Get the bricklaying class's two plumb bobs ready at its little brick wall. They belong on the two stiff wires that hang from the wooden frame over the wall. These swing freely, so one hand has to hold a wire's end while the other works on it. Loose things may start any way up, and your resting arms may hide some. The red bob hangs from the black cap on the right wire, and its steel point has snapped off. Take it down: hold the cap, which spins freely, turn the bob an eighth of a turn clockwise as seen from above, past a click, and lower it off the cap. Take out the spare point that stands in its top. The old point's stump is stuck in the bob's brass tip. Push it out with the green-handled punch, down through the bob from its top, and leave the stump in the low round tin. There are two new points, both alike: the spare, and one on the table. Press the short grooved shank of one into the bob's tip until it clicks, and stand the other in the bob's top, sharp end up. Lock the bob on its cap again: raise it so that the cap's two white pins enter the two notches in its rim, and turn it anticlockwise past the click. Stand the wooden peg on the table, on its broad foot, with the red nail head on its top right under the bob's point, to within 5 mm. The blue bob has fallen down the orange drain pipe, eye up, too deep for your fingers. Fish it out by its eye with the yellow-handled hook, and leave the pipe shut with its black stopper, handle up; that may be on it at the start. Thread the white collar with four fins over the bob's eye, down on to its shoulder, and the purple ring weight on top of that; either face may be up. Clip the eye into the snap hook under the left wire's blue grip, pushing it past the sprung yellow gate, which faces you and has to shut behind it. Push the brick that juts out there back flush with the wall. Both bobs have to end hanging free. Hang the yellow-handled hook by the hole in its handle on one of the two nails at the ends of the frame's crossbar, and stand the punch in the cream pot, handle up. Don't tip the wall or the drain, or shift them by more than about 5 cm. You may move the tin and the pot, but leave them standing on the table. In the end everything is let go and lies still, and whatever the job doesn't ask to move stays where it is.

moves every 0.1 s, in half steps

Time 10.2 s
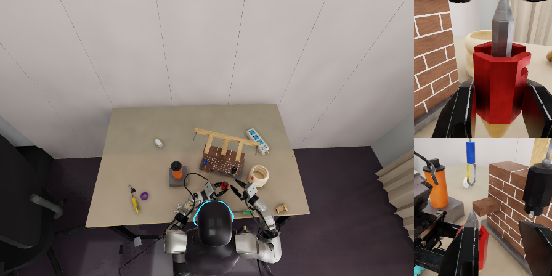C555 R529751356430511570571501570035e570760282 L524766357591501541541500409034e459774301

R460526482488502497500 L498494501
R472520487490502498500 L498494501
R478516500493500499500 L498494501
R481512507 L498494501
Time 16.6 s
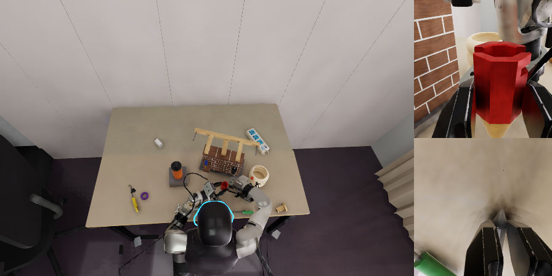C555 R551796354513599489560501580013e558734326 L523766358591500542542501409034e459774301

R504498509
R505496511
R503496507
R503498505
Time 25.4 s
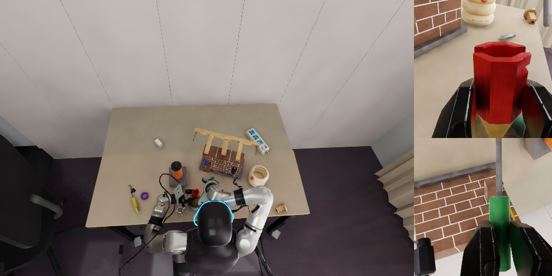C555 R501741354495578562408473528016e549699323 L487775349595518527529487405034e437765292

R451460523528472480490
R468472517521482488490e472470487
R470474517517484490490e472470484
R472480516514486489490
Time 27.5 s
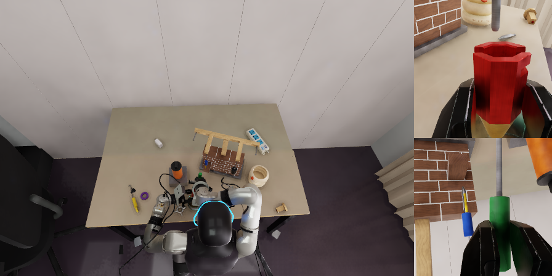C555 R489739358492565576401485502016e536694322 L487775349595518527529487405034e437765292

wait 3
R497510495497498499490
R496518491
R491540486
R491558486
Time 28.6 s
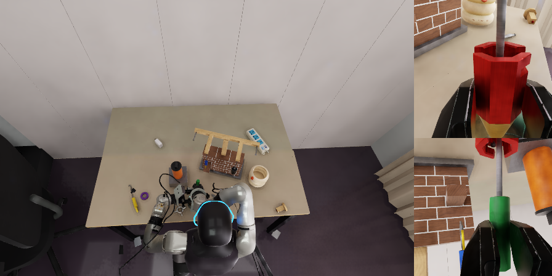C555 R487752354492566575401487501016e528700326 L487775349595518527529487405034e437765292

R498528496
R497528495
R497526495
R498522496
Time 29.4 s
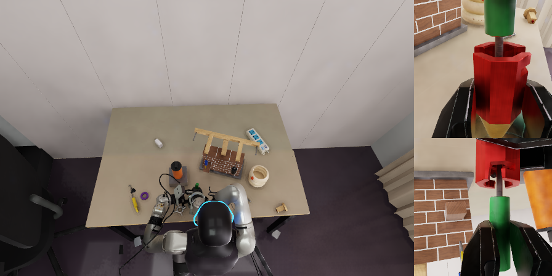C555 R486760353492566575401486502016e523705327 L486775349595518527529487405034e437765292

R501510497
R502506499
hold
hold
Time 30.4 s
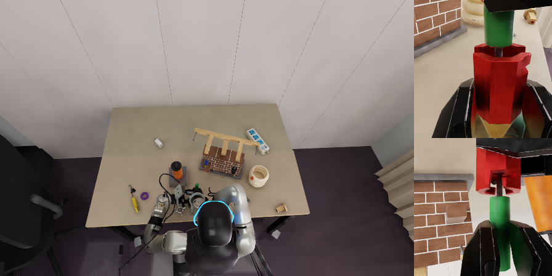C555 R486760353492566575401486502016e524704327 L487775349595518527529487405034e437765292

R511426513
R513402514
R511402510499498498490
R530416508499498494490
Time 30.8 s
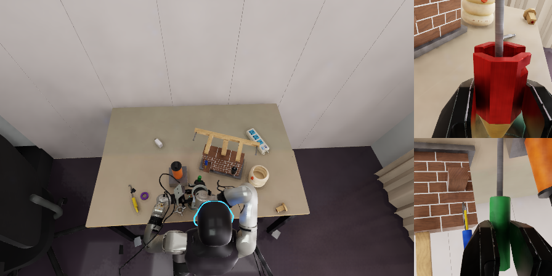C555 R489743357492564576401485502016e534696323 L487775349595518527529487405034e437765292

R547426506499498494490
R566456504500498491490
R572480498498498487490
R577494498500498487490
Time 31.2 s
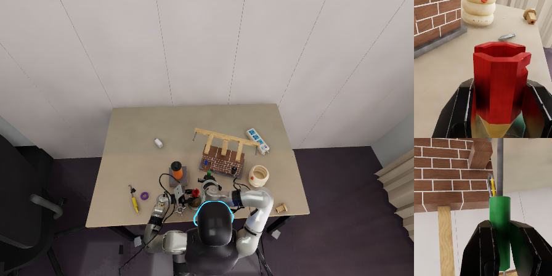C555 R502735358495564576401489503016e547692318 L487775349595518527529487405034e437765292

R548498499502498490490
R548500499502498490490
R561498502503500488490
R580496506505502487490
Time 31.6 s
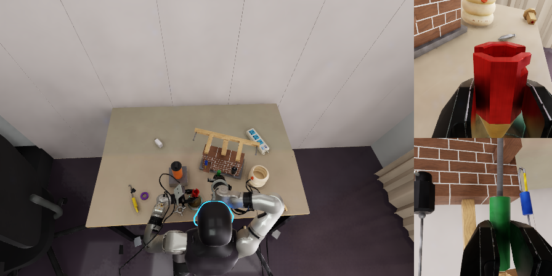C555 R511734359498563577400493504016e556693314 L487775349595518526529487405034e437765292

R549502501504498489490
R550504503506498488490
R561504506507500488490
R579502511506502486490
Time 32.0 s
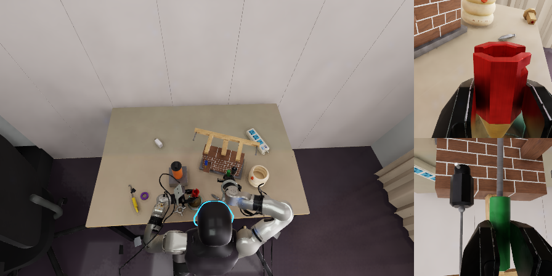C555 R524734360503560580400498505016e566697307 L487775349595518526529487405034e437765292

R578506514508500485490
R578510518508500485490
R579510522508502485490
R549508514506502488490
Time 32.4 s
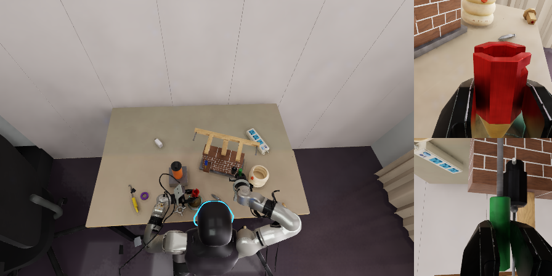C555 R537735362507556583400504506016e573702300 L487775349595518527529487405034e437765292

R549510519506502488490
R555512527506502490490
R575514535507504488490
R548508526506502490490
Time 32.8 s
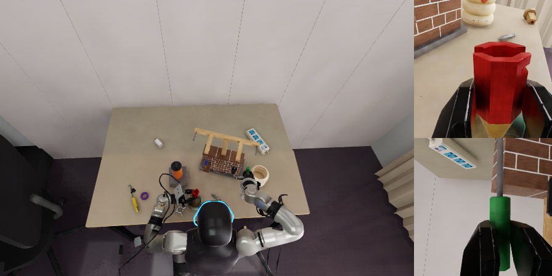C555 R547738366511552585401508508016e576706297 L487775349595518527529487405034e437765292

R547508528506502490490
R553512537507502492490
R568514545507506492490
R546506531505504493490
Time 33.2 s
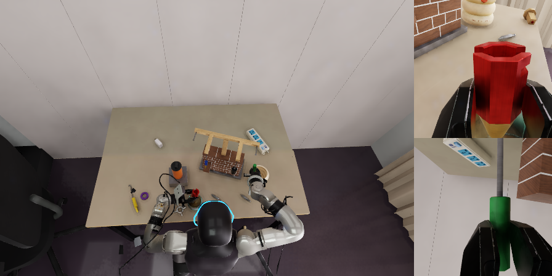C555 R556741372515549586401513510016e576707297 L487775349595518527529487405034e437765292

R542508535506504495490
R544516541506502495490
R554520547508504494490e500516522
R541534534507502497490e501522521
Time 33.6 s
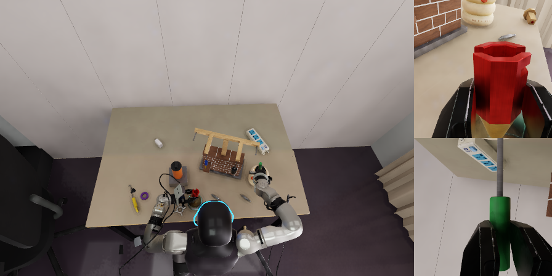C555 R567748377520549585402517513016e576709300 L487775349595518527529487405034e437765292

R523542524508500498490
R503520521512498501490
R504532513509500500490
R509542509
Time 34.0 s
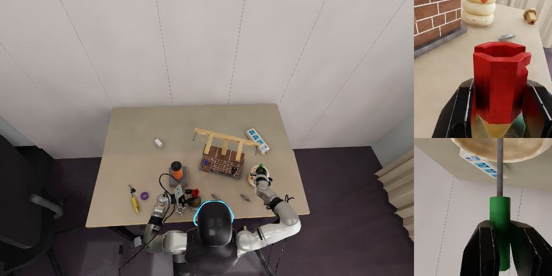C555 R568757380519546586402517513016e576713303 L487775349595518527529487405034e437765292

R508546507
R506520508
R506516508
R505518506
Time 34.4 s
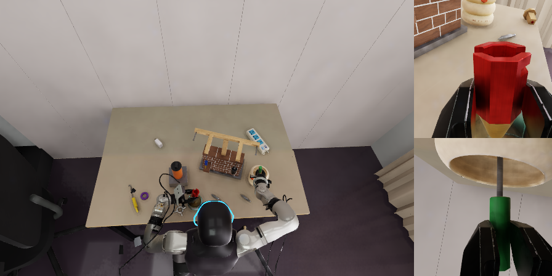C555 R570763380519546587402517513016e576715306 L487775349595518527529487405034e437765292

R505522506
R505514506
R503510505
R504510505
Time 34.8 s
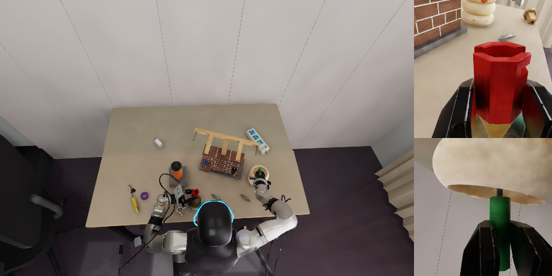C555 R570767380519545587402517513016e575717308 L487775349595518527529487405034e437765292

R503512505
R504512505
R504508505
R504502505
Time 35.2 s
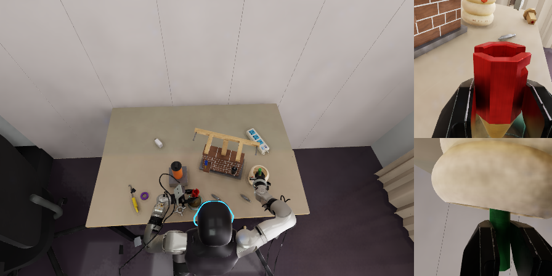C555 R571770381519545587402517513016e575719309 L487775349595518527529487405034e437765292

R502498504
R501496502
R501498502
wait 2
R501498502501502502523
R501498502501502502523
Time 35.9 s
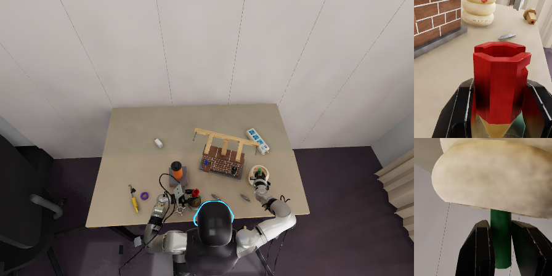C555 R571770381519545587402517513027e575719309 L487775349595518527529487405034e437765292

R501498502501500502518
hold
hold
hold
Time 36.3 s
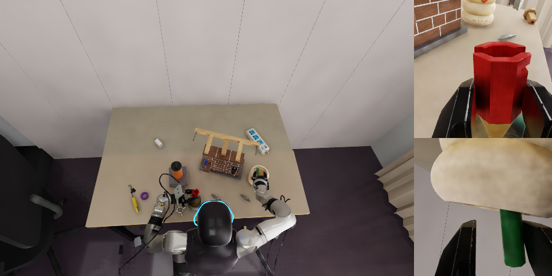C555 R571769381519545588402516513038e575719309 L487775349595518527529487405034e437765292

hold
R495482476
R491464453
R483470455
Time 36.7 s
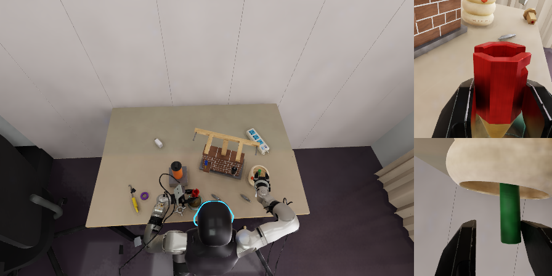C555 R571764377520543588402515515038e577716304 L487775349595518527529487405034e437765292

R467484458487486495500
R459486457476476492500
R455492457470470488500
R448508461463466489500
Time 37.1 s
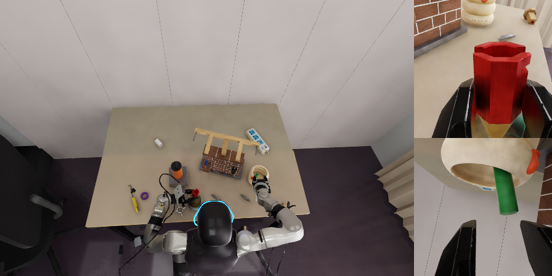C555 R565761370512553584402520501038e578713297 L487775349595518527529487405034e437765292

R442516468463464489500
R444518467465466488500
R441526464466466490500
R434528465466464490500
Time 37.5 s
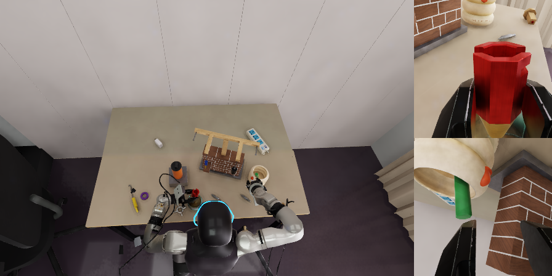C555 R556763365499568574406524477038e577711298 L487775349595518527529487405034e437765292

R431534467466464490500
R428538466467466491500
R456526477478478495500
R456528479480480496500
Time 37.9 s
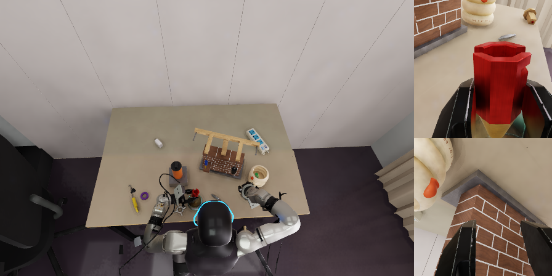C555 R546768361491579561412522458038e575709304 L487775349595518527529487405034e437765292

R446532480480478494500
R451530481481480493500
R453534481480480494500e478510542
R448538480477478493500e472514549
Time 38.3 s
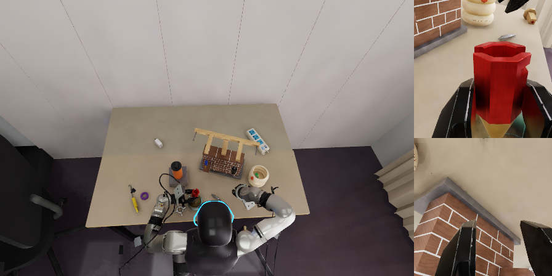C555 R536775357486587548420519443038e570709312 L487775349595518527529487405034e437765292

R448532485481478493500
R448526489481478493500
R447534486477478493500
R458530487480482494500
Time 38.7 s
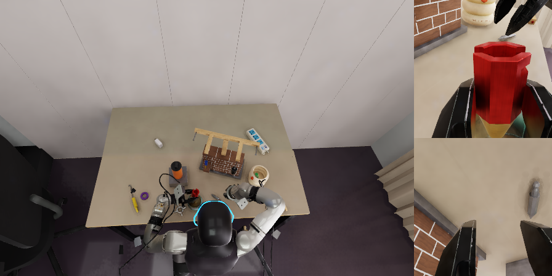C555 R525781355483592534431513429038e563711321 L487775349595518527529487405034e437765292

R467524491481486493500
R467520491483484493500
R465520492483482493500
R480514496487488495500
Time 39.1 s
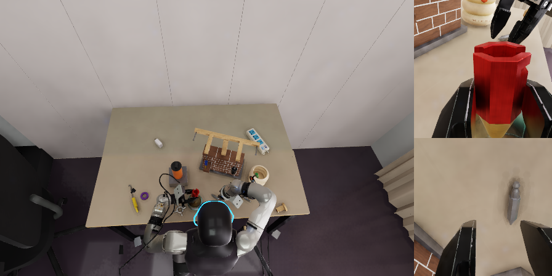C555 R520784353483596524438508422038e556713326 L487775349595518527529487405034e437765292

R484510499488490494500
R487508500491490495500
R486508498491490495500
R489506501493492495500
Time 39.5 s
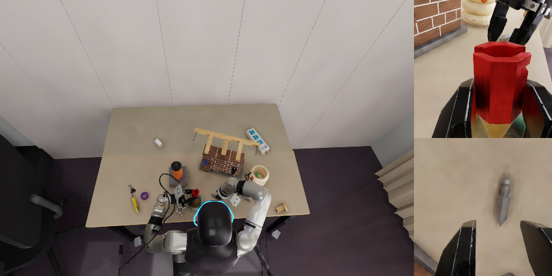C555 R516786353484598515443503418038e551714329 L487775349595518527529487405034e437765292

R489506501493492495500
R491506500493492495500
R492504502493492495500
R498502501496494495500
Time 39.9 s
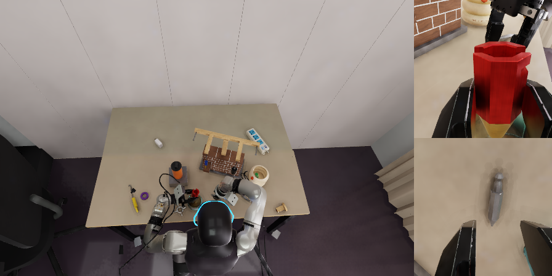C555 R513787352485598509447500415038e547715330 L487775349595518527529487405034e437765292

R504500503
R506498504
R506500504
R505500502
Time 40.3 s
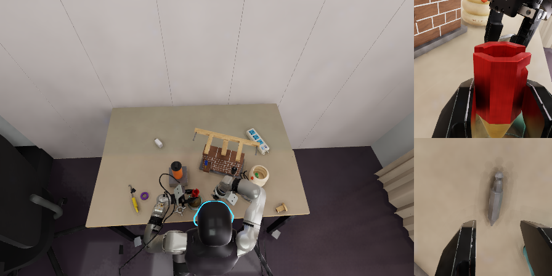C555 R513787352485598509447499415038e547715331 L487775349595518527529487405034e437765292

R505500502
R505500502
hold
hold
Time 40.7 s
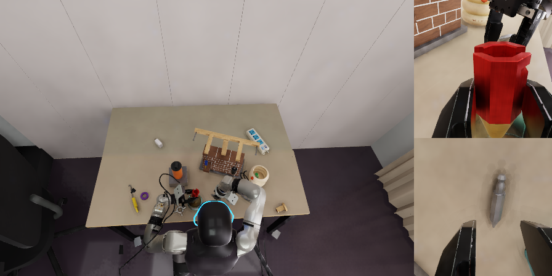C555 R513788353486599509448500415038e546715331 L487775349595518527529487405034e437765292

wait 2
R498514501500502500500
R496524500
R496530500501504502500
R498520501
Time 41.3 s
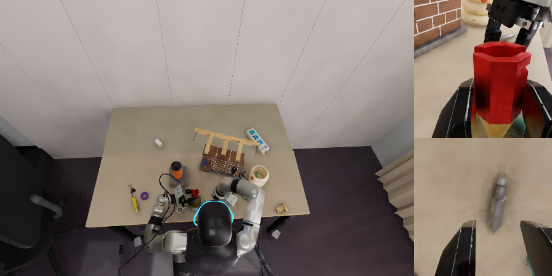C555 R513791352486599509447500415038e546717331 L487775349595518527529487405034e437765292

R498516501
R497516499500502500500
R497520499
R498520501500504500500
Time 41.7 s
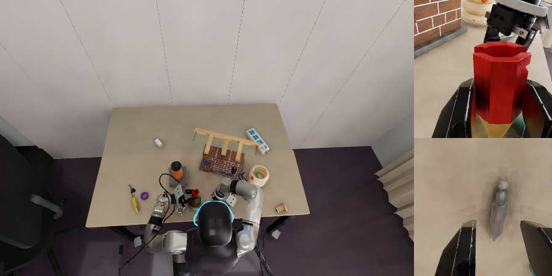C555 R512794352486599510446501416038e545719332 L487775349595518527529487405034e437765292

R498520501
R498518501
R499512498
R500506500
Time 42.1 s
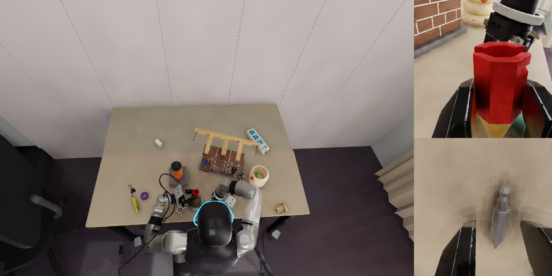C555 R512796353486599510446501416038e545721332 L487775349595518527529487405034e437765292

hold
R501504497
R501504497
R500504496
hold
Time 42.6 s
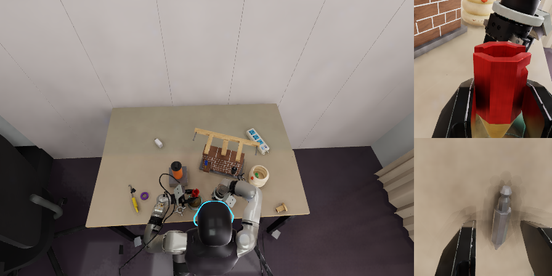C555 R512796353486599510445501416038e545721332 L487775349595518527529487405034e437765292

hold
hold
hold
hold
R500500500500502500462
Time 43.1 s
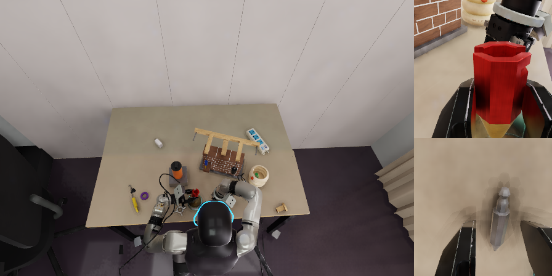C555 R512796352486599510445501416030e545721332 L487775349595518527529487405034e437765292

R500500500500502500462
R500498500500500500477
R500498500498500501489
R500498500500500500489
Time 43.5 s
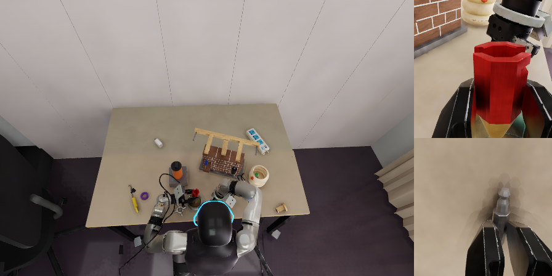C555 R512796352486599510445500416012e545721332 L487775349595518527529487405034e437765292

R501498502500500500489
R504468498496506502490 L521470499508492489490
R504436494493510503490 L545436496519486480490
R504446485486518509490 L555414494525484474490
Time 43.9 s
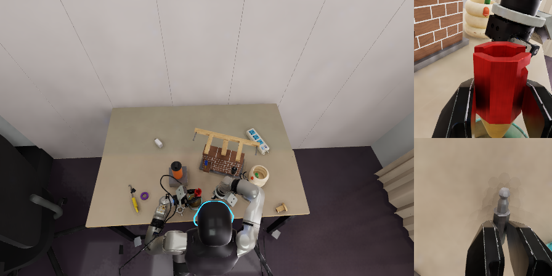C555 R513790353486599509441499419012e547717331 L491769349594510533533490406034e439767290

R502474477481522511490 L551414495526484476490
R503492479481522511490 L540434496520486482490
R500492482481522511490 L540436496520486482490
R501492484481524511490 L546434494520486482490
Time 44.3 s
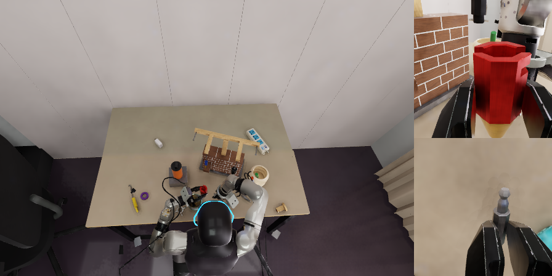C555 R515788350481598501431487429012e550716330 L498757349590493542542498409034e444770288

R500494487483522510490 L542442491519488484490
R500492487483524510490 L544440490519488484490
R502492486481526511490 L547436491520488482490
R503492488483522510490 L544440490518490482490
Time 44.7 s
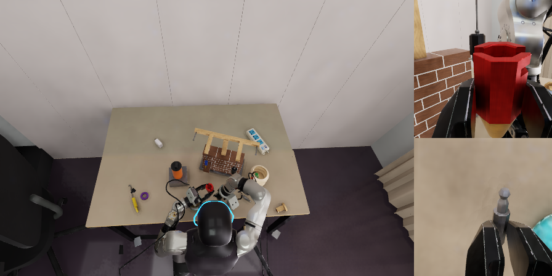C555 R516786348475597495423477441012e552716329 L505746348585479548550502413034e449773288

R500492487479526512490 L527466491513494489490
R501492484476530514490 L514484493507498497490
R502490486474534515490 L508492494
R500488487472534516490 L508492494
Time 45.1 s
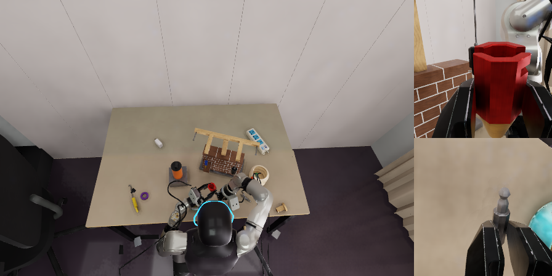C555 R516785345466593487416464459012e555717328 L507744348583476550552504415034e451774289

R498488487472534516490 L508494494
R498486487472534516490 L506494495
R497486490472536516490 L505494496
R496486491472536516490e517516494 L503494496
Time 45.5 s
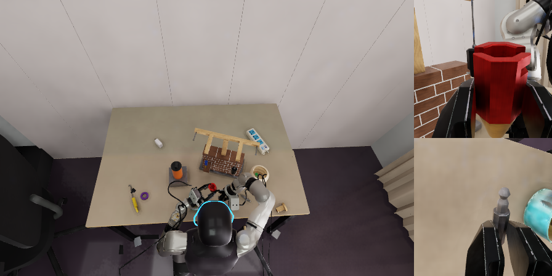C555 R517783344457588482413454481012e557718327 L508743348583475549552504415034e452774289

R495486494473534517490e517516494 L501496497
R491482495474534519490
R488478499474534519490
R492482497470534517490
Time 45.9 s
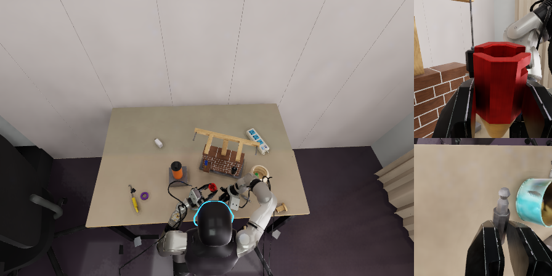C555 R516781343444580478417444510012e559720326 L508743347583474549552505414034e452774289

R493484499470534517490
R492484502472534516490
R492484502472534516490
R492484502470536517490 Le490496503
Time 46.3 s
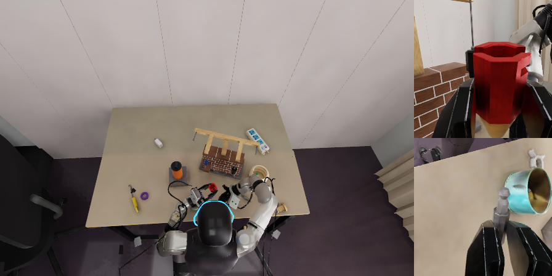C555 R516779343435572478425442532012e560721326 L508743347583474549552505414034e452774289

R493484503470536517490 Le488496503
R492484506471536518490
R490484507471534518490
R490484507470534517490
